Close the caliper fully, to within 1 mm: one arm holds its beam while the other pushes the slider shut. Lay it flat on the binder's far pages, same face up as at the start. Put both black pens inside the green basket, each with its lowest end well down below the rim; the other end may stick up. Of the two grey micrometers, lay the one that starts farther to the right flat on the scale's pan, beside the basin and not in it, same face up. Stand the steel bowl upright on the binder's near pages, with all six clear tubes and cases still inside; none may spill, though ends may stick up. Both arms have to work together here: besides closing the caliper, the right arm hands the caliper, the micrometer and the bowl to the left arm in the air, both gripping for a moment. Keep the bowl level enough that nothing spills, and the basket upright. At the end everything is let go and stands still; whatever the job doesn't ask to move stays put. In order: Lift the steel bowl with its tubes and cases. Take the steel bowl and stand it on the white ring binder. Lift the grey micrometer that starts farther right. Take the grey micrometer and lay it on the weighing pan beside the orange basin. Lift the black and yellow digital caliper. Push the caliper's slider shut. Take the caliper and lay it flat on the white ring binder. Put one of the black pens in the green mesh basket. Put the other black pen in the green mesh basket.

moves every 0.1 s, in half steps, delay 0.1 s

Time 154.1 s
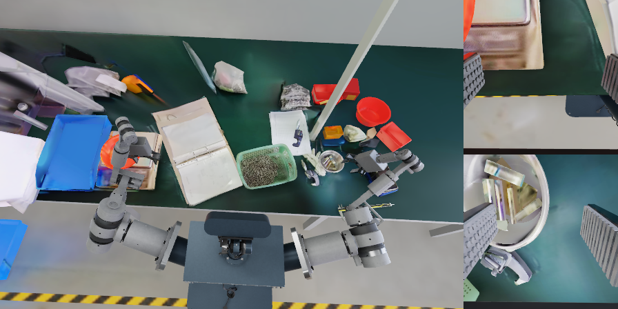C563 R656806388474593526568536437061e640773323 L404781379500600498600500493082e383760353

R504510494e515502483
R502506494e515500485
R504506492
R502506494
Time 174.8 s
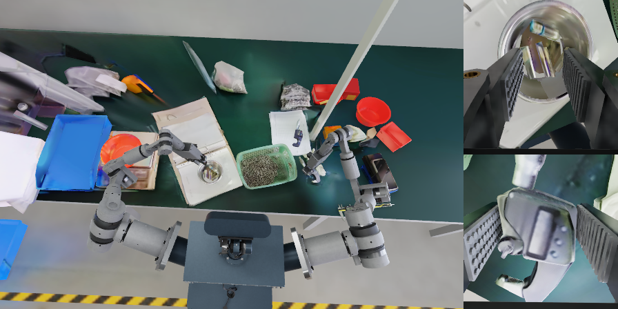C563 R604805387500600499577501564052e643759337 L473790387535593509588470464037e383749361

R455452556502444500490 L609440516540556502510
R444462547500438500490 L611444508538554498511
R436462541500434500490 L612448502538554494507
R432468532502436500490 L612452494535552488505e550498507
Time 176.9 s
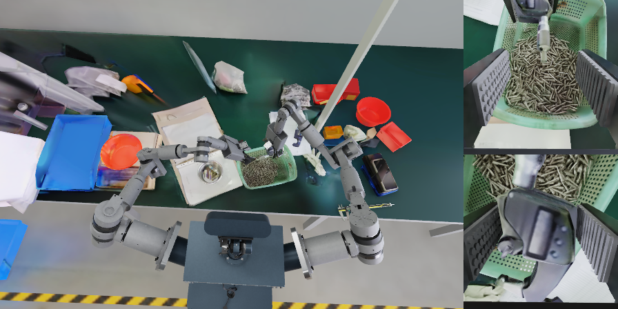C563 R555793401500600499442500582052e611735364 L529772387560577521533500406050e415744369

L547554514500492500491
L547554512498496500491
L543552512
L533544510
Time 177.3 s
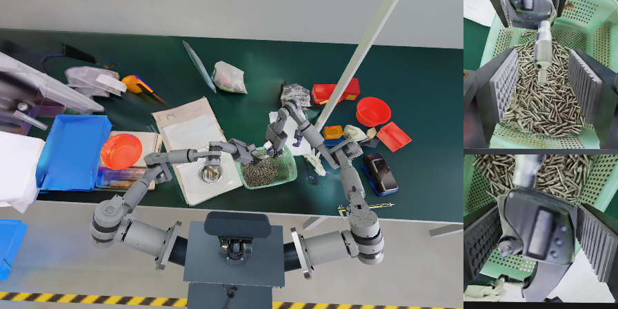C563 R554793401500600500442500582052e611735364 L538783390560577523537499407038e421748366

L524534509
L514520505500498500478e506490506
L508512502500498500478e499486510
L502506502500500502469
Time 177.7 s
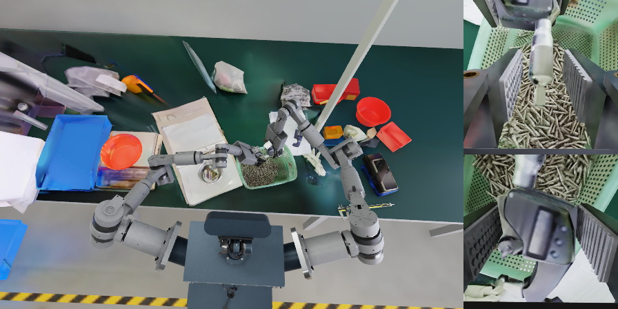C563 R555793401500600500442500581052e611735364 L543790392559577523538499407025e424749364

L500502502500500500482
L500500502500500500482
L500500500500500500482
hold
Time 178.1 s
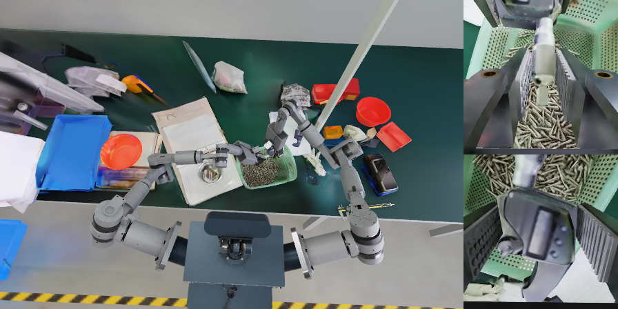C563 R555792401500600500441500581052e611735364 L543790392559577523537499407018e424748365

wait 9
R500500500500502500520
R500500500500502500520
R500484500500500500519 L498500500
R500468498500494500508
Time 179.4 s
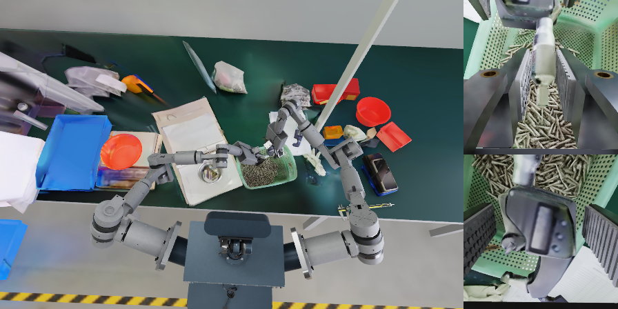C563 R554791401500600500444500583069e612734364 L543791392559578523538499407018e423748365

R516450497502500500500 L478498507500494500490e478492509
R534440496502506500500 L457498516500488500490e462496508
R560458495500522500500 L423500530502470502490
R578482490500536500500 L404502533500452500490
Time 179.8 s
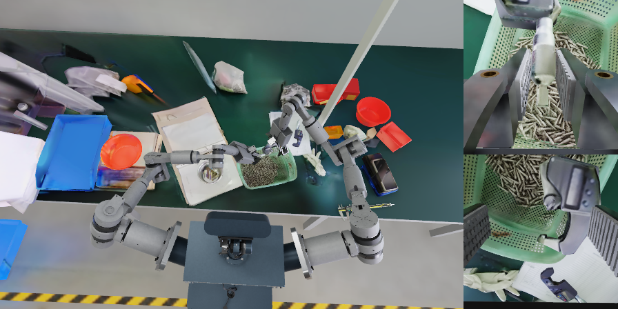C563 R559781400499600501450499586070e615731365 L536791394556578528546499411018e420748366

R587496488500550500500 L400502533500444500490
R591504483500562500500 L396502533500438500490
R593510481500566500500 L396502533500434500490
R591512481500564500500 L395504531500434500490
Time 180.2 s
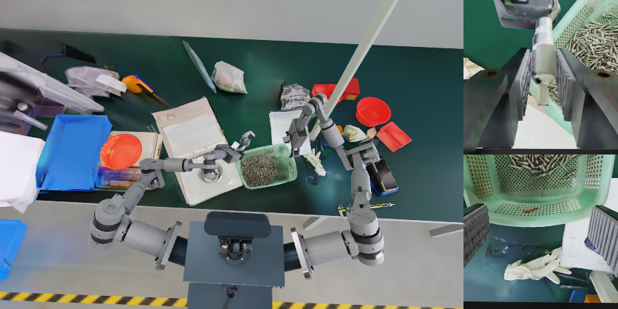C563 R578780397500600501492499600070e628735361 L513791403537578551581500441018e415754362

R587512480500562500500 L395500531500434500490
R585514478500560500500 L395500531500434502490
R587516476500562500500 L397502531500434502490
R593516471498566500500e540542454 L397502531500434500490
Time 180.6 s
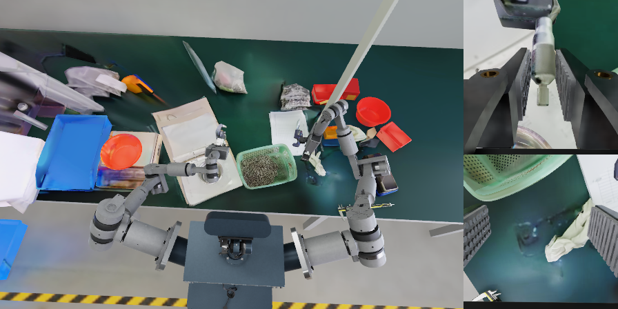C563 R596782393499600501543499590070e639743353 L489791410506578563599501490018e418758358

R589516471498564500500e534542454 L395500531500434500490e512490507
R579516474500560500500 L395502531500434500490e511482513
R582520468500562500496 L394500535500434502490
R584520464500564500500 L395502531500434502490
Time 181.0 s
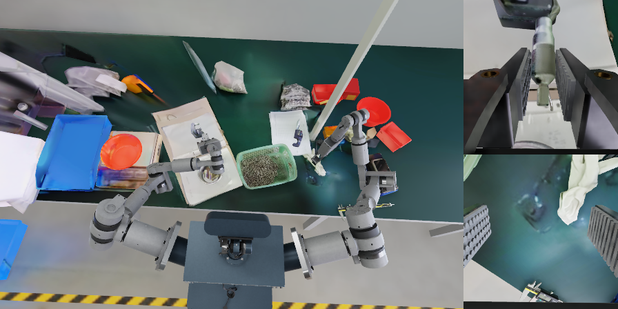C563 R615786387499600501582500557070e647751343 L466791417474577558592501540018e422757359

R584520462500566500494 L395502529500434500490
R584522460500566500500 L395502529500434500490
R580522458498562500500 L393502529500434500490
R574520460498560500500 L393502527500432500490e500454532
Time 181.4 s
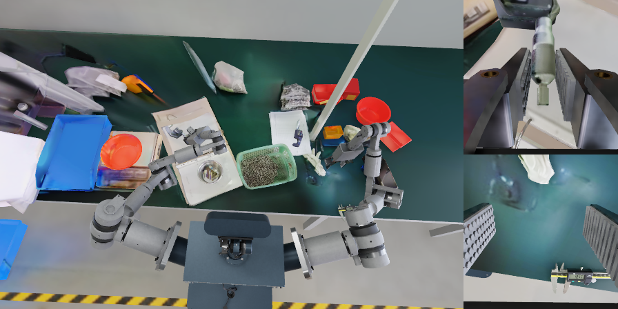C563 R633790379500600501600500507064e653758332 L443792423449577538560501580018e425752362

R574520458500560500500 L391504528498434502490e496448536
R576522456500562500500e527520441 L387504528498438502490
R574524452500564500500e525520441 L391506524500456500490
R576524450500564500500 L391508522500472500490
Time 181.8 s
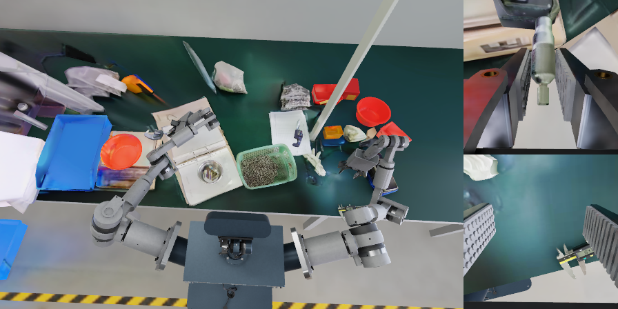C563 R649794370500600501590500457064e657763320 L420794429437577510516501599018e424743368

R570524450498560500500 L419510514500488500490
R564524453498556500500 L446508507
R566526451500560500500 L474506503
R567528446500564502500 L492502500
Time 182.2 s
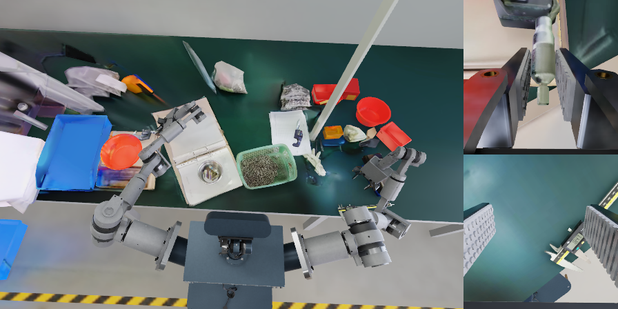C563 R664798361501600501559500419064e659767310 L405796432436577504507501600018e416742370

R571532440500560502500e511514437
R573536438500554500500e516508431
R573542436498536500500
R567546438498520500500
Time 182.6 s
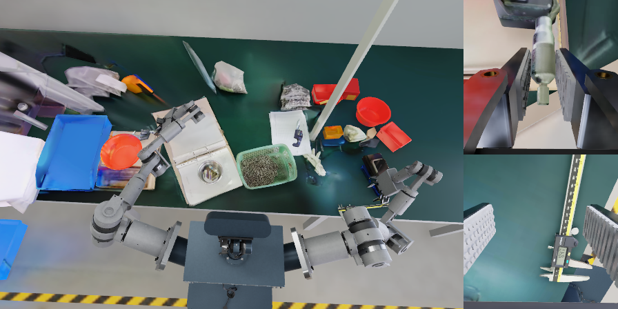C563 R682807347500600501514501401064e661770296 L404796432436577504507501600018e415743370

R548542452498510500500
R530534468e517492445
R513518483e520488461
R505504488
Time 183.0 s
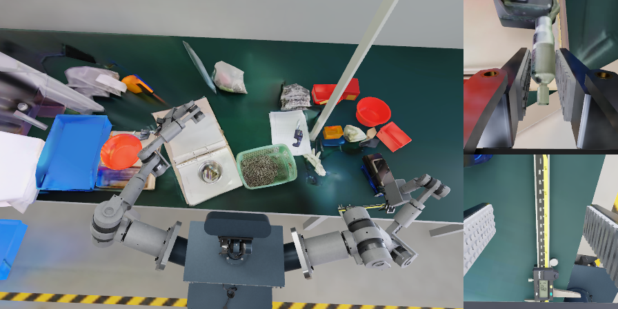C563 R689814340500600500507500400064e662771286 L404796432436577504507501600018e415743370

hold
hold
hold
R500508502500496500485 L486502503
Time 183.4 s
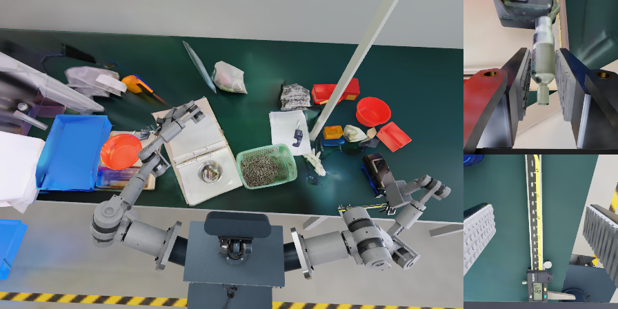C563 R689814340500600500508500400064e662771285 L404796432436577504507501600018e414743370

R500516504500498500485 L468504508
R498528504500498500473 L454508508
R498534506500498500487e509494476 L448512509
R498544502500500500489e508494470 L462514504
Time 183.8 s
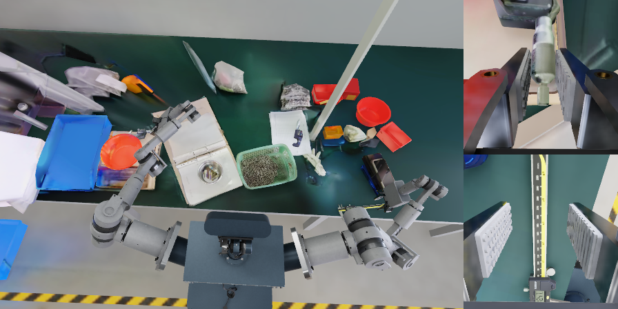C563 R689818341500600501510501400036e662771284 L397797434437577504508501600018e411743370

R502550496 L480514497
R498540496 L490514499
R498532496 L498514498
R500520498498498502483e507494488 L500508500500498500514
